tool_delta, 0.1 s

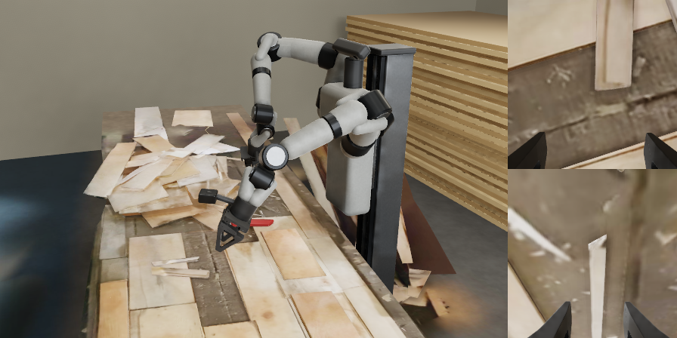R 2 728 1963, -4 94 34, -99 0 -11, 29. L -79 674 1320, -50 87 5, 10 0 100, 53. Camera 781, 0 34 94, 100 0 0

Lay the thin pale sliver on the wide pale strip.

R499499508500500500499 L500500500500500500501
